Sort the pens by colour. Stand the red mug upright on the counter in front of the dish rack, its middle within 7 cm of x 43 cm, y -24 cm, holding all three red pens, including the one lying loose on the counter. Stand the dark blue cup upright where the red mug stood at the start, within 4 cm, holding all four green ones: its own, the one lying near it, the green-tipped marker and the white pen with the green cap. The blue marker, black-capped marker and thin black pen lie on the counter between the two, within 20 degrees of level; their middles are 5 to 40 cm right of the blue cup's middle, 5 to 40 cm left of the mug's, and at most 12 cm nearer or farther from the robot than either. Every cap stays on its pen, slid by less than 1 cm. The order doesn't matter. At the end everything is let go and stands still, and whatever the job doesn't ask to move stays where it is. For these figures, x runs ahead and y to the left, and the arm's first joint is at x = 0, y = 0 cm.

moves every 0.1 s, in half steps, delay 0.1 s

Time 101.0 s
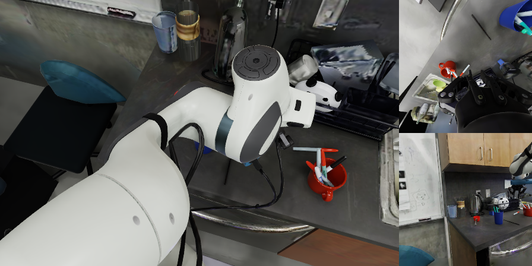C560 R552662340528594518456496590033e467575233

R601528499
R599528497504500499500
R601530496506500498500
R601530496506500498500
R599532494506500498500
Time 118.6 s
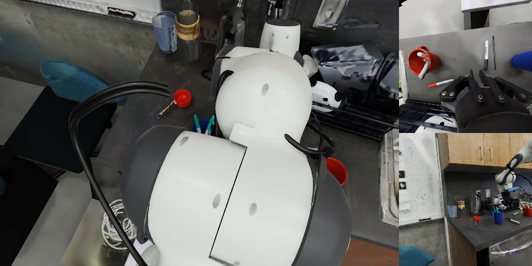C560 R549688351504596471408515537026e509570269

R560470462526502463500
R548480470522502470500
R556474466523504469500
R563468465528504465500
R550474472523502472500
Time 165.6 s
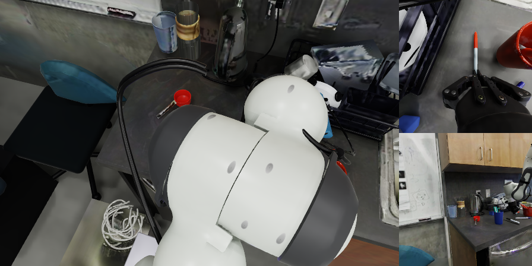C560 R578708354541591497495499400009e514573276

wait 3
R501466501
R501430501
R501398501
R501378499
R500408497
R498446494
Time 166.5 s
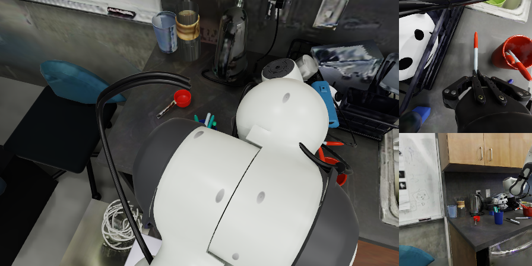C560 R579693355541591497494499400009e511571270

R498482494
R498504494
R498510494
R498510494
R499508496
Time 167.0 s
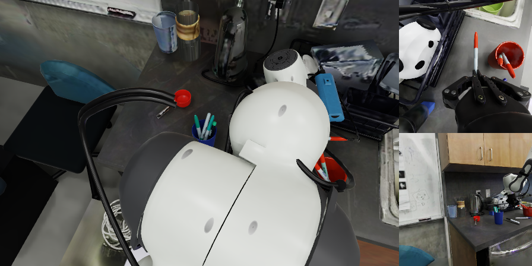C560 R579690355541591497495500400009e510569265

R500506500
hold
R503502503
R503502503
R501502504
R501502504
R501502504
R501500504
hold
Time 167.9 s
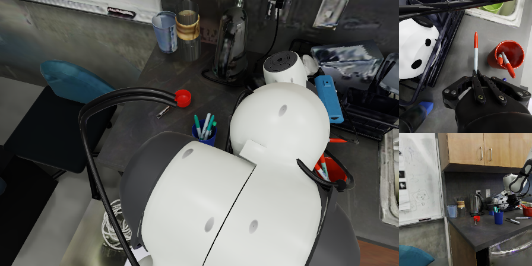C560 R579691354541591497495499400009e510569265

hold
hold
hold
R498456489502508514491
R494414478504514526491
R495370467505518536491
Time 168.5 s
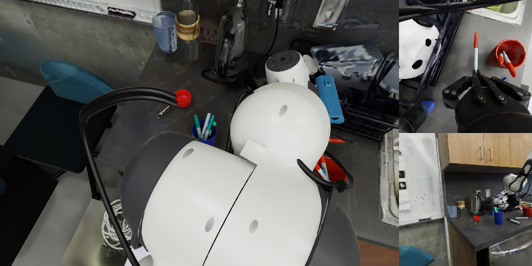C560 R578690354537593498493500400009e509569264

R492340458505520539491
R486332454505520541491
R479334452505520541491
R476342455505518544491
R477346456503518546491
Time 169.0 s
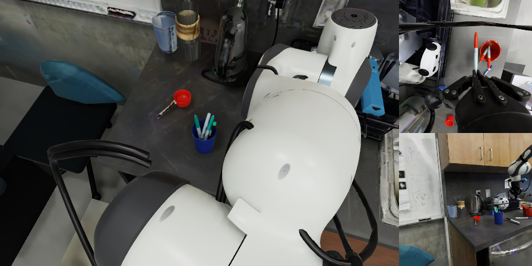C560 R578664348512599499479502402009e506567252

R480354459503520546491
R482358462502520544491
R485360465500520545491
R486358464500520545491
R503396473500518545491
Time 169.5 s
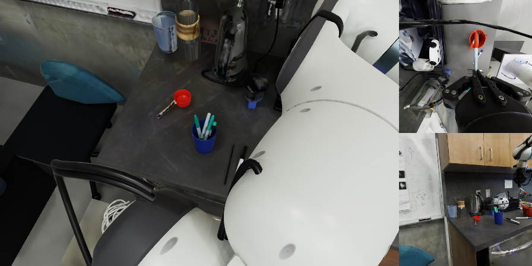C560 R574634340481598506464499407009e507567248

R522438483500518543491
R528502504498518542491
R527548521496516541491
R519578534495514539491
R515588538495512537491
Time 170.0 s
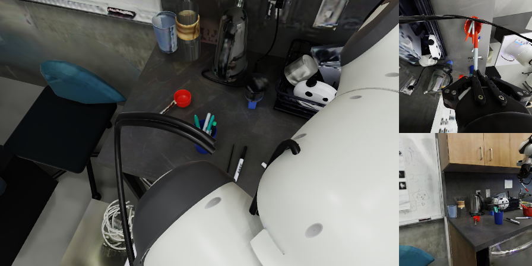C560 R578632340459590515454493412009e513568255

R511572530494508529491
R511568528496508528491
R511566528497510530491
R507556523497508527491
R511556512496506522491
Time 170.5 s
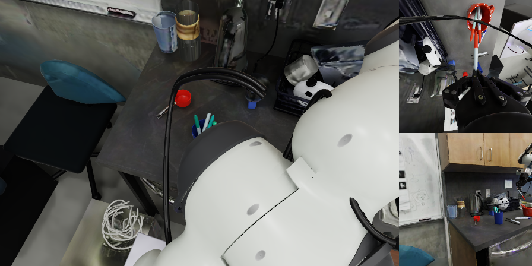C560 R581648347445581520448486416009e520572267

R511556503498502518491
R509550492496500514491
R509548484497498508491
R510546478497498505491
R508546476
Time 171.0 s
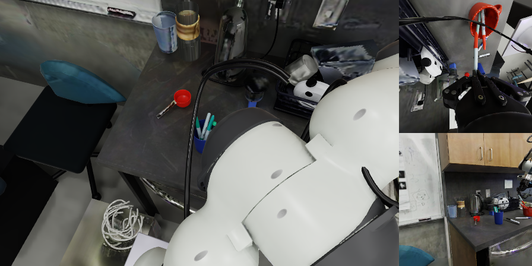C560 R585659346440578520448482417009e526576273

R508556479
R508568479
R507574481
R505574482
R504562483
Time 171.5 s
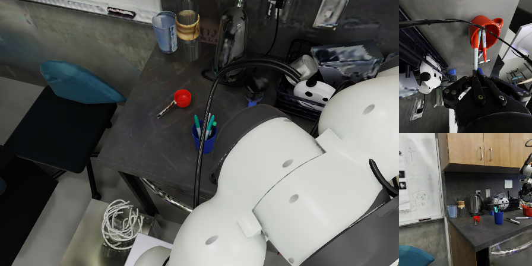C560 R588670343440578520448482416009e528578276

R501550483
R498528489
R492512494
R490500498500500503523
R490496501499500501523
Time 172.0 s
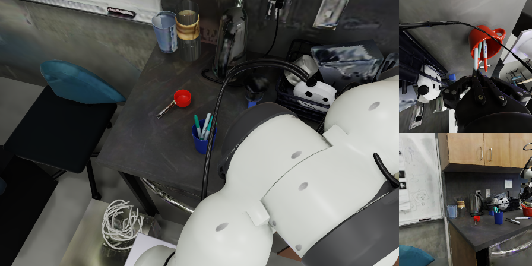C560 R590678340440577520448481417009e531580278

R489496499499500501523
R489496499499500501514
R489496499499500501505
R489496499
R489496499
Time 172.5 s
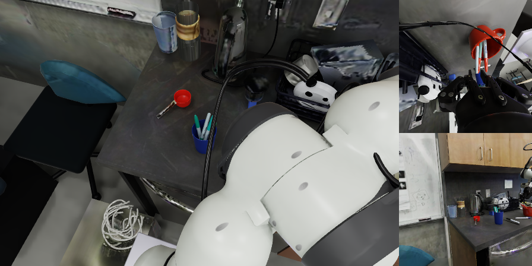C560 R590678340440577520448481417033e531580278

R490496498
R493496498
R495496497
R497496497
hold
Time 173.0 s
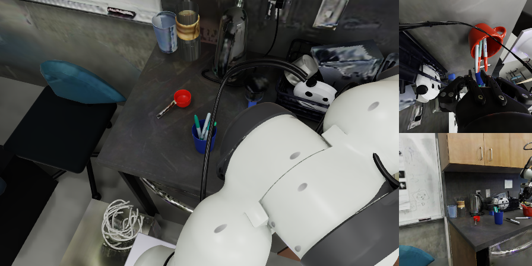C560 R589678340439577520448481416033e531579278

hold
hold
R517478493
R532452488
R545416484499498501523
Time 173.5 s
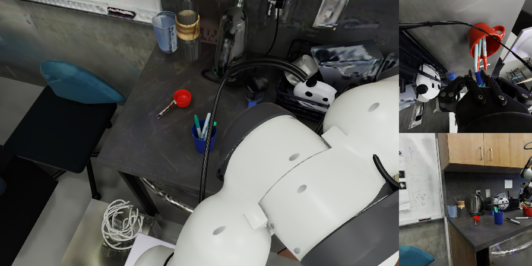C560 R589676340440577520448481417033e530579277

R552386483499498501523
R552366483499498501540
R549358486499498499540
R536398489497498500536
R524442494497498500526
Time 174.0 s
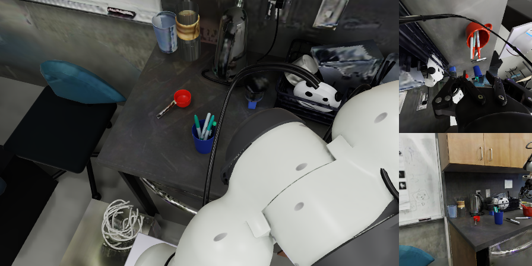C560 R596653338440577521448482417071e531578274

R516482497496498501517
R513504499496496501508
R511508498
R511508501
R511506501
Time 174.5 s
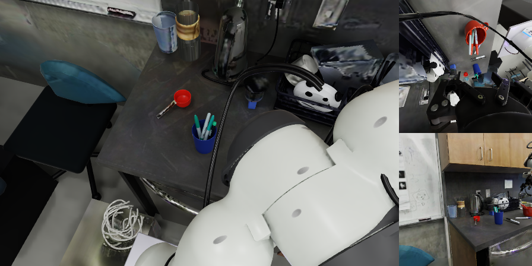C560 R596650337440577520448481417089e532578274

R511504501
R510502499
R507500499
hold
hold
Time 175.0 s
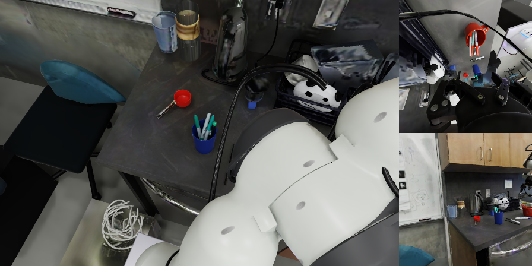C560 R598651337439577519449480417089e533580275

hold
hold
hold
hold
hold
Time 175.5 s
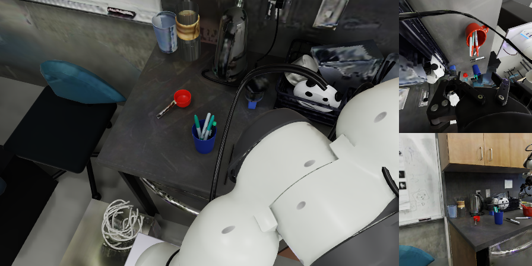C560 R598651337439577519449480416089e534580275

hold
hold
hold
R496500498
R496500498
R496500501
R496500501
R496500501
R496500501
R496498501
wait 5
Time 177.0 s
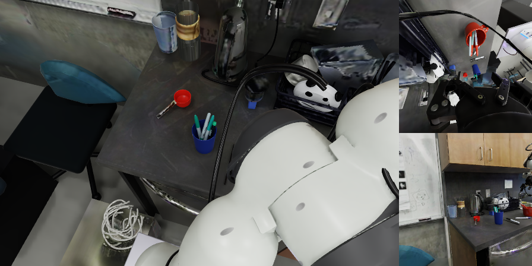C560 R597651337439577519449480416089e533579275

hold
hold
hold
hold
hold
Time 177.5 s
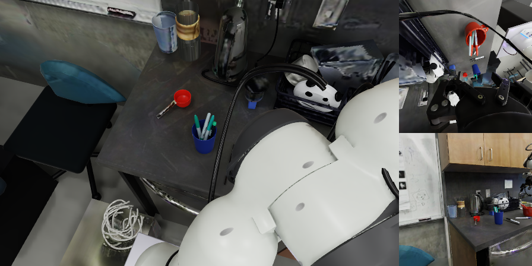C560 R597651337439577519449480416089e533579275

done
